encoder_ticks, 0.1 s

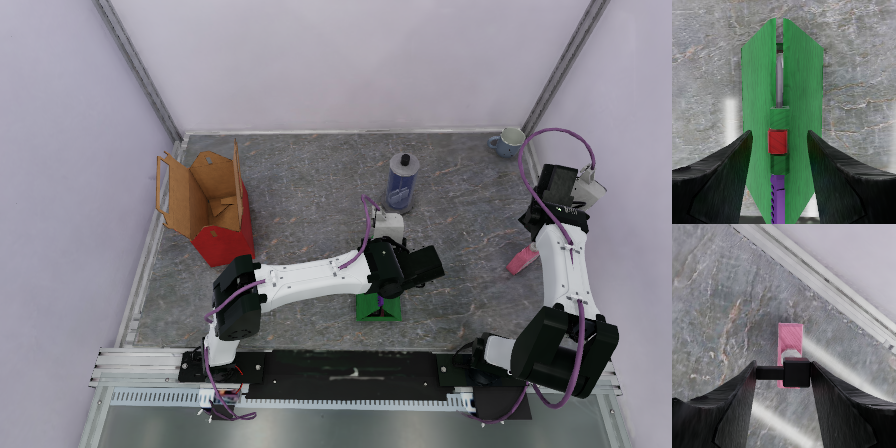R joints -18 74 59 -38 26 29, 287 -454 171, 40 -57 -72, -81 -58 1, 44. L joints -73 113 100 -62 -43 -68, 208 -71 145, 70 2 -71, 1 -100 -2, 44. Camera -153 -5 970, 50 4 -87, 2 -100 -4
1846,2885,2724,1615,2339,2373,44,1215,3334,3180,1345,1561,1277,44

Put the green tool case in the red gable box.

1846,2885,2724,1615,2339,2373,36,1215,3334,3181,1345,1561,1277,41
